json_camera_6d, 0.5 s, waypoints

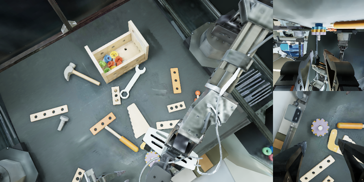R 72 202 550, -20 55 81, -85 -50 14, 60. L -40 287 583, 88 -39 26, -45 -87 22, 22. Camera 713, -1 -23 -97
{"right": {"position": [0.072, 0.202, 0.550], "rotation": [-0.483, 0.662, -0.573, -0.853, -0.504, 0.135], "gripper": 0.060}, "left": {"position": [-0.040, 0.287, 0.583], "rotation": [-0.144, 0.307, 0.941, -0.445, -0.869, 0.216], "gripper": 0.022}}

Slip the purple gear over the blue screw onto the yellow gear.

{"right": {"position": [0.072, 0.200, 0.545], "rotation": [-0.482, 0.660, -0.577, -0.853, -0.503, 0.138], "gripper": 0.061}, "left": {"position": [-0.040, 0.287, 0.583], "rotation": [-0.142, 0.309, 0.941, -0.445, -0.868, 0.218], "gripper": 0.023}}
